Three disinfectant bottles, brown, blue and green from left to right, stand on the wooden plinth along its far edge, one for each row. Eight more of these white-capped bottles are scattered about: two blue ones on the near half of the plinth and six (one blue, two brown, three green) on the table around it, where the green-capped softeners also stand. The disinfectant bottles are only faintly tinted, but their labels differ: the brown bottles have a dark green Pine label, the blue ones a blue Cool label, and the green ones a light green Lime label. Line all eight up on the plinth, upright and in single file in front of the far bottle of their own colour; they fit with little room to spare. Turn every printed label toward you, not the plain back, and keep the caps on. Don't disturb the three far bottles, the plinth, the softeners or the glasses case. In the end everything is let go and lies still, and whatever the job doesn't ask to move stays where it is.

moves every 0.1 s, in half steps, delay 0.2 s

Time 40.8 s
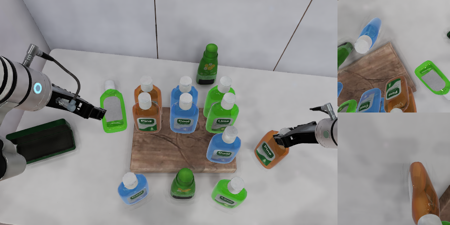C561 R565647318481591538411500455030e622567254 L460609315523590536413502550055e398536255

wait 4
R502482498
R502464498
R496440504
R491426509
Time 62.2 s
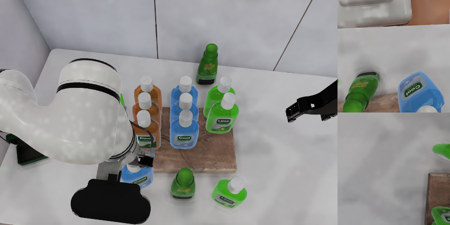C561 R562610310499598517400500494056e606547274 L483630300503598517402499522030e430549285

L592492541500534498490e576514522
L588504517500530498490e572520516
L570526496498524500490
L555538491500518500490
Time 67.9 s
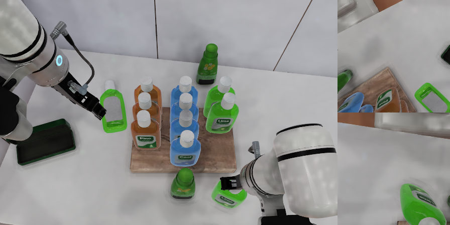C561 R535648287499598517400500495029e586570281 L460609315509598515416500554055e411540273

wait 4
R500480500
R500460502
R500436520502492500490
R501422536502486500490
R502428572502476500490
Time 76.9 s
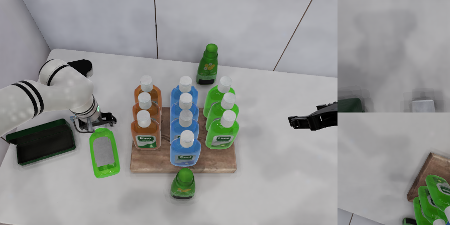C561 R562609311482588544408500462056e623552257 L447678338495598521598500522061e428572280

L496510504500494500495
L493520509500490498495
L497528508500494498490
L500528506500498500490
L504516502500498500490
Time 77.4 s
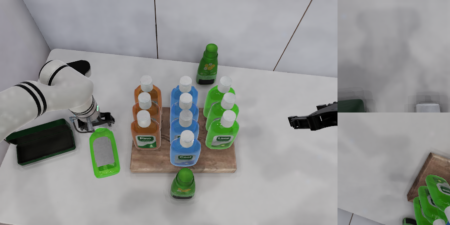C561 R562609311482588544408500462056e623552257 L446682339494598520597500526053e430573280

L504504502500500500490
L502500504500500500490
L502500502500500500490
L502500500500500500490
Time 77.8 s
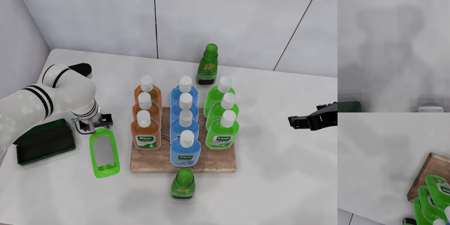C561 R562609311482588544408500462056e623552257 L446684339494598520596500526038e433575280

L500502500500500500490
L498502500500500500490
L498500500500500500490
L498500500500500500495
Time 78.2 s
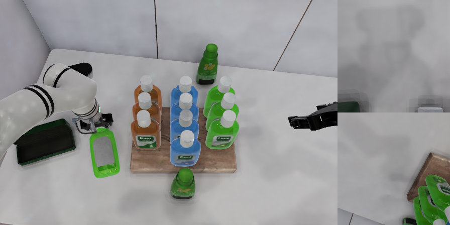C561 R562609311482588544408500462056e623552257 L447684339494598520596500526031e433576280

L500500500500500500495
L500500500500500500495
L500500500500500500505
hold
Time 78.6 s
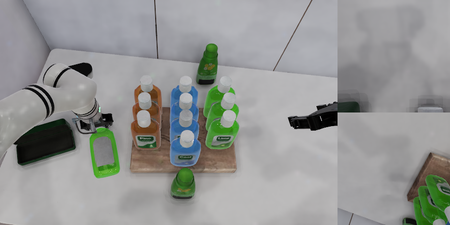C561 R562609311482588544408500462056e623552257 L447684339494598520596500526031e433575280

hold
L496482496494496499500
L493464491488494497500
L487440483483484493500
L484428471479476492500
L479426462479472492500
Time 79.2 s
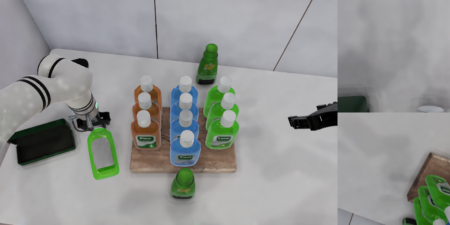C561 R562609311482588544408500462056e623552257 L445677336496599511595500532031e432572281

L484430455479468490500
L488438447485466491500
L493442442489462493500
L497452440502464504500
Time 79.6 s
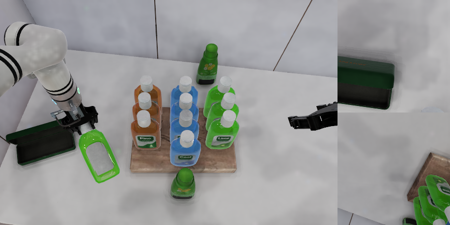C561 R562609311482588544408500462056e623552257 L442663327502600498584500554031e425563280

L499458444517464515500
L510466449524472522500
L508472457522472528500
L521474464520474528500e530500524
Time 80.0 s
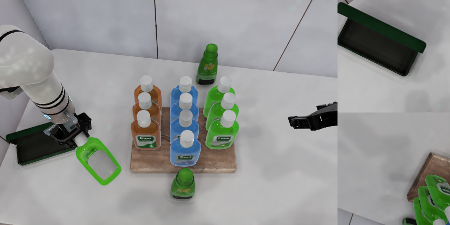C561 R562609311482588544408500462056e623552257 L442655315493600505564500577031e415556276

L523478466521474530500e557518537
L532484469516474529500
L534486473512476529500
L527488484510484521500
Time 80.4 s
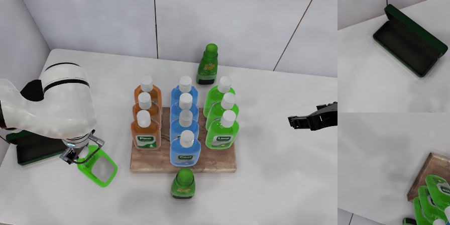C561 R562609311482588544408500462056e623552257 L446651307470594514543500590031e423556281

L519492490505490516500
L506496498503494508500
L504498500
hold
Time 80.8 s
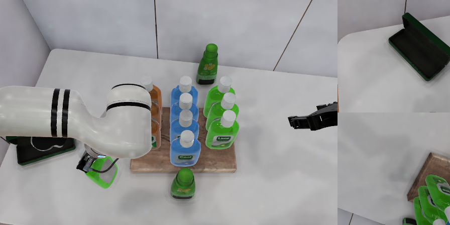C561 R562609311482588544408500462056e623552257 L450649304458589515533500594031e436559286

hold
L512494497503500510490
L523490492506500520490
L531492491506502520490
L525496492505502518490
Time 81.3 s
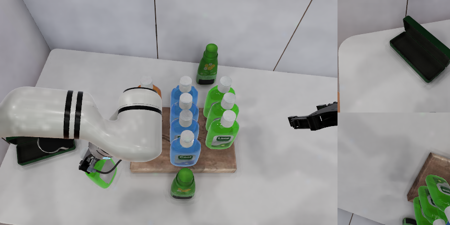C561 R562609311482588544408500462056e623552257 L453648303452586517533500595031e442561287

L512498495503502510517
L504500500502502504517
L498498502502500502512
hold
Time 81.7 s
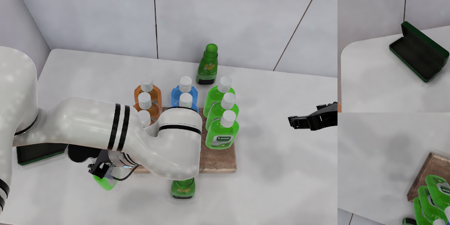C561 R562609311482588544408500462056e623552257 L456648302445582519533500594045e452563288

hold
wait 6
L502500500499496486500
L504498498498494474500
L504498496494488454500
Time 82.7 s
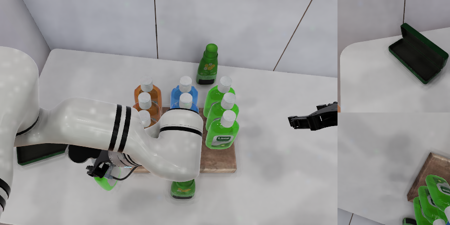C561 R562609311482588544408500462056e623552257 L456648303448584519533499594046e446562287

L508498495491484437500
L500496498488478433500
L502500496484476433500
L502502496485476441500
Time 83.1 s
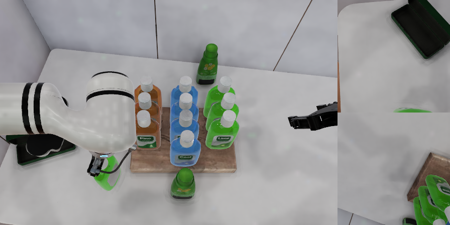C561 R562609311482588544408500462056e623552257 L459647302485598509523494597046e423558280

L500502496486478451500
L502502496487486465500
L500502498492488477500
L504500500497494488460e491518483
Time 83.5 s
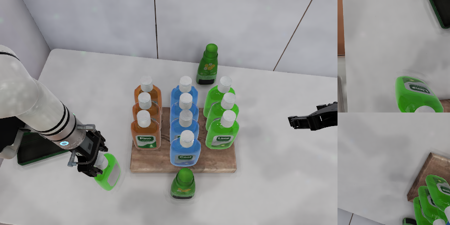C561 R562609311482588544408500462056e623552257 L459647301520598499510499600046e405558266

L498502500498496496460e498512494
L502502500500500498468
L500502500500500500471
L500502500500500500471
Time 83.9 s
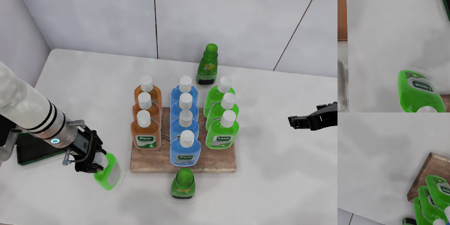C561 R562609311482588544408500462056e623552257 L459647301526597498507500600030e403560263

L502502500500500500471
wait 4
L502480500
L502460500
L520422504502488500490
L537398507502478500490
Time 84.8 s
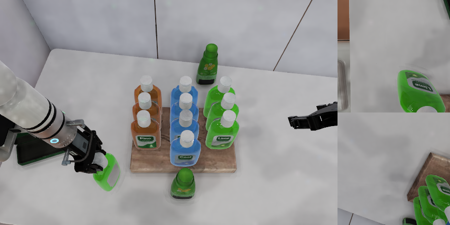C561 R562609311482588544408500462056e623552257 L460644300525597498506501600030e403557264

L555388509502474498490
L561390511502466500490
L571392512502464500490
L575394514502464502490e554450548
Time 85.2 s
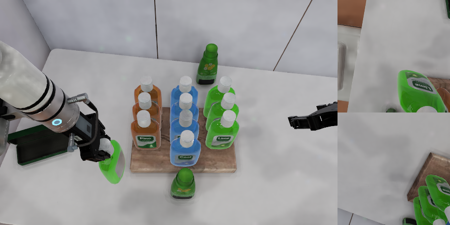C561 R562609311482588544408500462056e623552257 L470623301526597503482501598030e407547269

L582398515504462502490e570450550
L590404515504460500490
L596414516502456500490
L598422520502454500490
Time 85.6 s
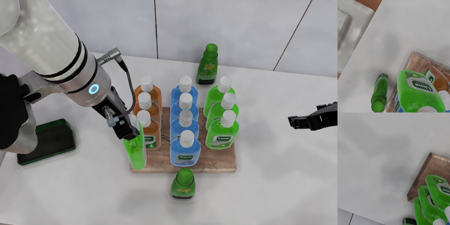C561 R562609311482588544408500462056e623552257 L486602304522597512450501587030e421535278

L606438519502450500490
L612452519502444500490
L609482511502442502490
L603506506502442502490
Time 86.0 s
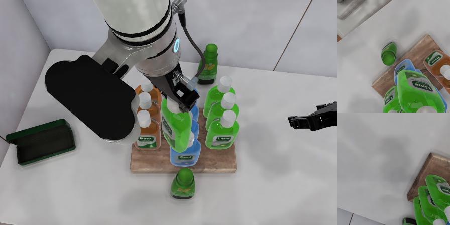C561 R562609311482588544408500462056e623552257 L507589309516597519419501558030e444525283

L588544499502444502490e622518496
L578568496502442502490e612536491
L555596491500446502490
L544608492502452500490
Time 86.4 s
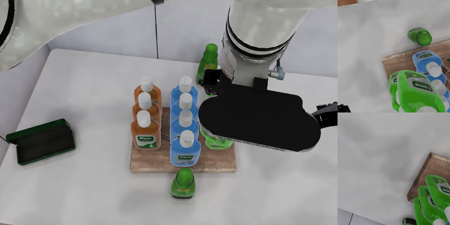C561 R562609311482588544408500462056e623552257 L525597309504597525401500515030e469527283

L524618494500458502490
L518618495500464500490
L508602499500472500490
L502586502500480500490
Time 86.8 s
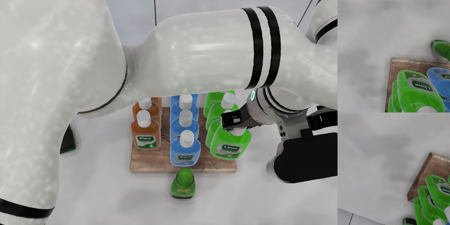C561 R562609311482588544408500462056e623552257 L532621308496597525402501481030e483538281

L502558506500488500490
L500540506
L502518506
L500504502
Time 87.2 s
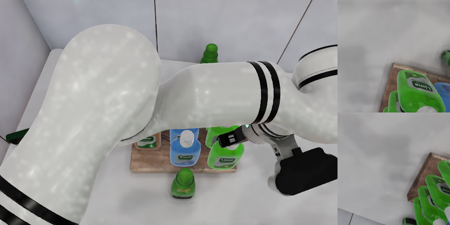C561 R562609311482588544408500462056e623552257 L532635309493597524404501472030e486546281

hold
L500498504
L500498504
L500498504
L500498502
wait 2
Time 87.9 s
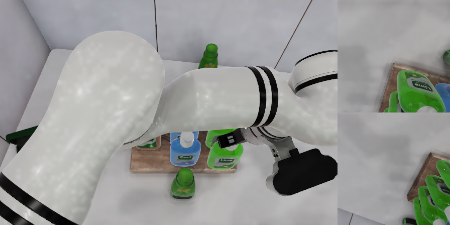C561 R562609311482588544408500462056e623552257 L532636309493597524404500471030e487547280

hold
L501506512
L502514522
L501518516
L500518504
L500512498498500500518
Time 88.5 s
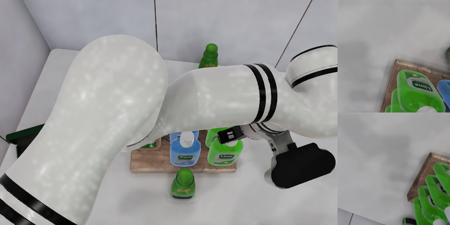C561 R562609311482588544408500462056e623552257 L532637312494597525404501471030e487548280

L498504500500500500518
L498502500500500500514
hold
hold
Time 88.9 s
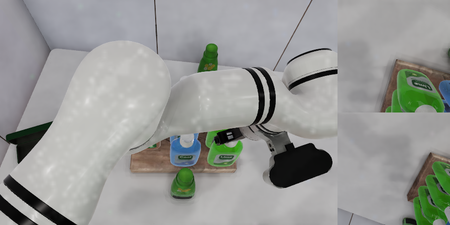C561 R562609311482588544408500462056e623552257 L532639312494597524404501472046e487549280

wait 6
L500482500
L500462500
L492440501
L482432499
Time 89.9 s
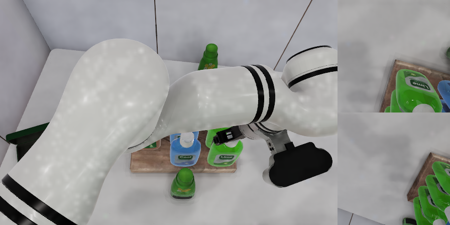C561 R562609311482588544408500462056e623552257 L532636312494597524404501471046e486547281

L446430504500500500516
L416432505500500500516
L390442509500498502509
L386452507
